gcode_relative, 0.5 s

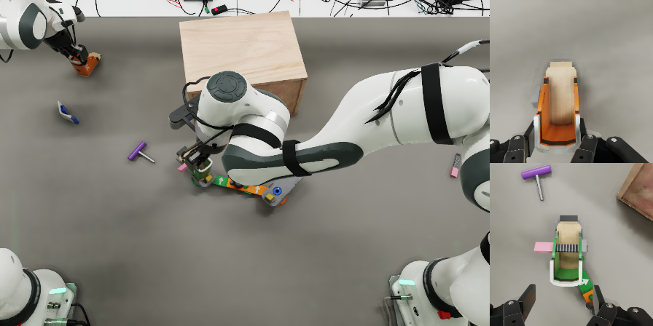R 330 73 168, 5 18 -98, 68 -72 -10, 70. L 748 523 67, 13 -5 -99, -38 -93 0, 49. Camera -60 -3 1028, 40 -3 -92, -3 -100 2

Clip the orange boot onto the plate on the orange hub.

T1 G91 G1 X-3.7 Y-59.9 Z-5.2 A-0.6 B4.1 C-2.2 S69.7
T2 G91 G1 X-10.0 Y-11.2 Z34.0 A0.0 B0.5 C-0.6 S8.7
